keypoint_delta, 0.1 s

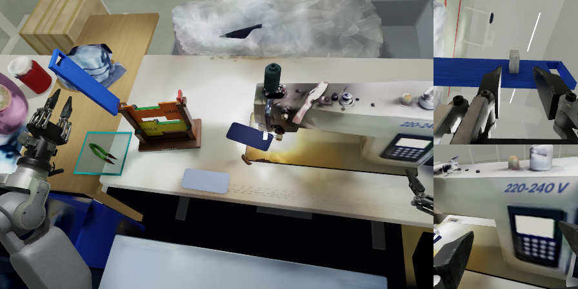R 356 649 239, -17 27 95, 99 1 17, 88. L -476 526 433, 15 -3 99, -24 -97 1, 33. Camera 870, -15 88 45, 99 16 0

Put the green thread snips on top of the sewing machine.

L500500492499496500501505500
